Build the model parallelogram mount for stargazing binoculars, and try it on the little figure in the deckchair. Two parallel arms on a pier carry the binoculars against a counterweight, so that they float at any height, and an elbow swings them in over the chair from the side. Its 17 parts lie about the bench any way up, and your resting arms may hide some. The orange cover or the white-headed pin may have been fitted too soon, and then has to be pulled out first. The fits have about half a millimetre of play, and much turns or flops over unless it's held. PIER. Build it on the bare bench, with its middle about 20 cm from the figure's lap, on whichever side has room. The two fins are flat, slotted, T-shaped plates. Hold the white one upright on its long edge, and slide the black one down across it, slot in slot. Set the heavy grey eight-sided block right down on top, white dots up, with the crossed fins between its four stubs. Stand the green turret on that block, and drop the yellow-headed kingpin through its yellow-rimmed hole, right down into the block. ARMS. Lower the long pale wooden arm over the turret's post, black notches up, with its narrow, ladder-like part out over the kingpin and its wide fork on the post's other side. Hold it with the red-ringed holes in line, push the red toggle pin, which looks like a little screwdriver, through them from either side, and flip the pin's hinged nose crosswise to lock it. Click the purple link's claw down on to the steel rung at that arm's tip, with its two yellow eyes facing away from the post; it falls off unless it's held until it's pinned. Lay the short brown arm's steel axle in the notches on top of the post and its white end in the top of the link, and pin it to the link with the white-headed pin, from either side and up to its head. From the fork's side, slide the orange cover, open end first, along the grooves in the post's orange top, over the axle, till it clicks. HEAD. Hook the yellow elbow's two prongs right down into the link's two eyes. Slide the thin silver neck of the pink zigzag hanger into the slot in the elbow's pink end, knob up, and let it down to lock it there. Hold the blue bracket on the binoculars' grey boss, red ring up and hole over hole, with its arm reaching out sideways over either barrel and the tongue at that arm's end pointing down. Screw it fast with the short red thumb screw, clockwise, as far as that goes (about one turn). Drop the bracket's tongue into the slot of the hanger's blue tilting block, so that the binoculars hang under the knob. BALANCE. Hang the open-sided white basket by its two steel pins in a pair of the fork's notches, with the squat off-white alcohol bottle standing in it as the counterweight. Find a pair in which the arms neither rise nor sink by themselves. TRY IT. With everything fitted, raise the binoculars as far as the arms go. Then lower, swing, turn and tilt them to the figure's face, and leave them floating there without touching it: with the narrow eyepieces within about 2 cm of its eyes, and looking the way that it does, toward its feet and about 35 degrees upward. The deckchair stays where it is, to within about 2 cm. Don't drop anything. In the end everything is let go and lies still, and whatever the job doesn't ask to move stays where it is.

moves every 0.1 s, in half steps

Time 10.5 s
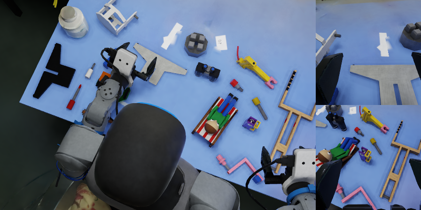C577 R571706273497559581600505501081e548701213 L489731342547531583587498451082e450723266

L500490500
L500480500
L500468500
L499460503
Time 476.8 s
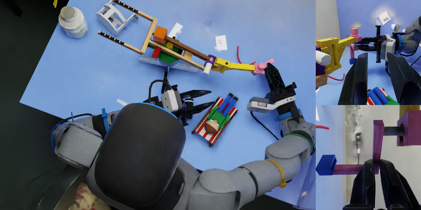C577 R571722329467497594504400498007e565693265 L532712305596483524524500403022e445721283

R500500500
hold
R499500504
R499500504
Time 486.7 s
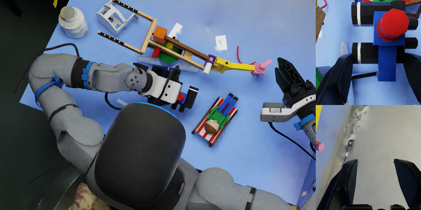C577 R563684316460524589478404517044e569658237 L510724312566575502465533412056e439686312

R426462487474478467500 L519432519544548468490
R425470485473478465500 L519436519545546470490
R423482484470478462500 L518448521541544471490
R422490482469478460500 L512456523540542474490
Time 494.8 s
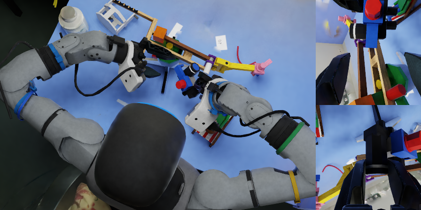C577 R526705309476588541421458544024e569658257 L505703321587549490451581467064e427676303

R535482448487536530490
R532482447488536532490
R528494452488536534490
R522504461491536535490
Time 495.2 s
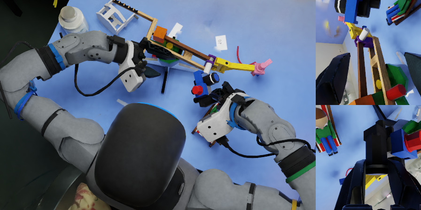C577 R534701301471585543442448563024e569656241 L505703321587549490451581467064e427676303

R520520472494540538490
R522530478498546539490
R521542487502550542490
R523550494503554541490
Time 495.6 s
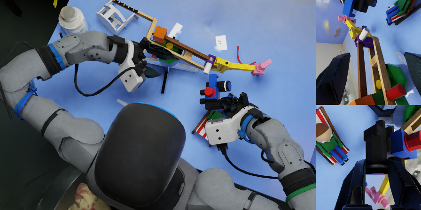C577 R539706299467578554475438574024e566655233 L505703321587549490451581467064e427676303

R522558501506556542490
R520562504507558540490
R521566506509558539490
R520568508509558539490
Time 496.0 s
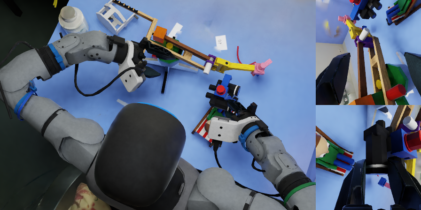C577 R542716300470566569516432572024e567658235 L505703321587549490451581467064e427676303

R523568511509558539490
R530570513509560537490
R531564517507554533490
R531558521507548532490
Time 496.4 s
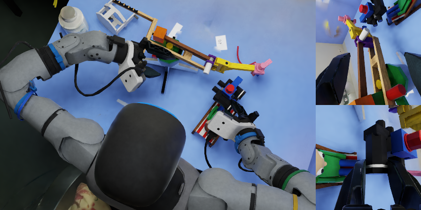C577 R546728304481556581551435557024e572667243 L505703321587549490451581467064e427676303

R530542532504536524490
R528532539502526518490
R531518553501514508490
R528512562501506504490
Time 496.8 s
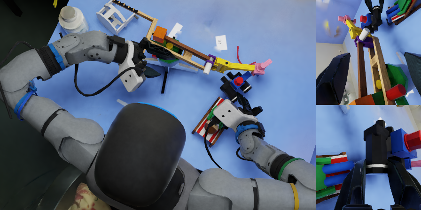C577 R551733312488553584563439548024e573673249 L505703321587549490451581467064e427676303

R525508559
R519506550
R514502535
R509500526
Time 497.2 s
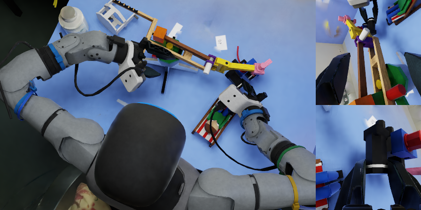C577 R555735320489554584563439547024e572676254 L505703321587549490451581467064e427676303

R503500514
R498498507
R494498502
R494496500
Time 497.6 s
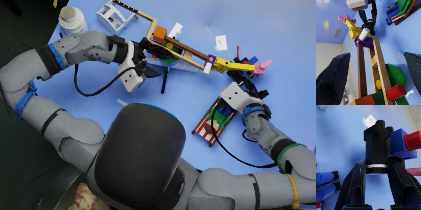C577 R556735321490554584563439547024e572676255 L505703321587549490451581467064e427676303

R494496500
R494496500
R496498499
hold
hold
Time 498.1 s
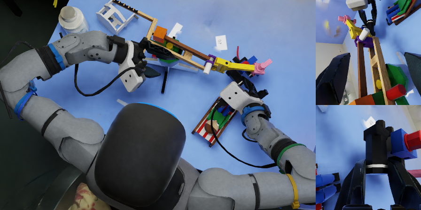C577 R555735322489553584564439548024e572676255 L505703321587549490451581467064e427676303

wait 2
R501500497499500503490
R504498494
R506498492501502504490
R506500492
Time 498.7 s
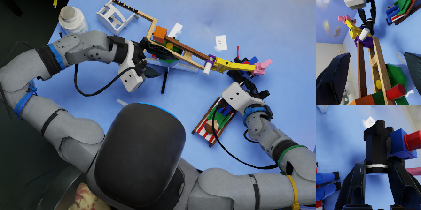C577 R556734321488553584565440547024e572676254 L505703321587549490451581467064e427676303

R502502493
hold
hold
hold
R501504497
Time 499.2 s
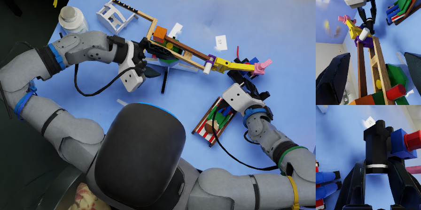C577 R556734320488553584565440547024e572676253 L505703321587549490451581467064e427676303

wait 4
R501500497
R502500495
R504500494
R502500495
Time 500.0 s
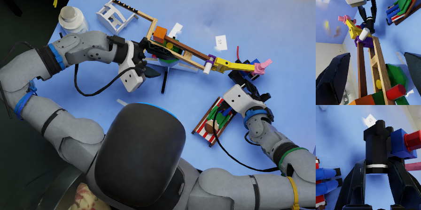C577 R557734320488553584566441546024e573676253 L505703321587549490451581467064e427676303

R502500495
R504500494
R506500494497500499490
R506500492
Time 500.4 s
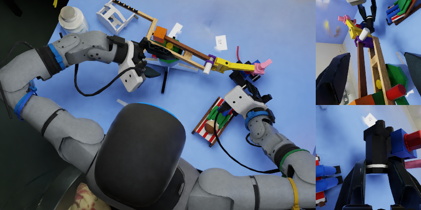C577 R558734319489553584566441546024e573675252 L505703321587549490451581467064e427676303

R504500492
R500500494
R500502494
R502502493
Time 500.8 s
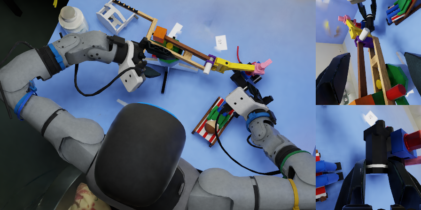C577 R558735318489554584566441547024e573675251 L505703321587549490451581467064e427676303

R502500493
R504500492
R504500492
R502502493
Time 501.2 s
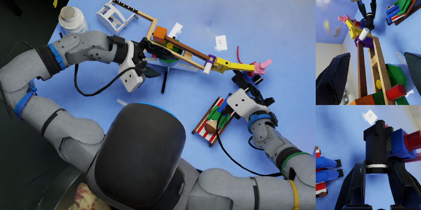C577 R559734317489554584566441547024e573674250 L505703321587549490451581467064e427676303

R502502493
R504502492
R504500494
R502502495
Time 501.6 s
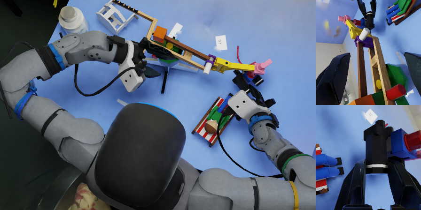C577 R559734316489553584566441547024e573674250 L505703321587549490451581467064e427676303

R501502497
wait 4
R500504500
R500506500502502499490
R500506500
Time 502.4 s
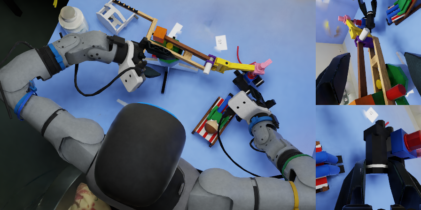C577 R560735315489554584566441547024e573675250 L505703321587549490451581467064e427676303

R498506501
R498506501
R496508501
R498508501
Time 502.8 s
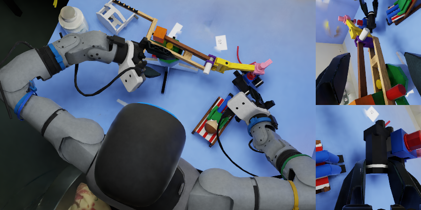C577 R560736315489553584566441546024e573676250 L505703321587549490451581467064e427676303

R498508501
R498506501
R496506501
R496508501
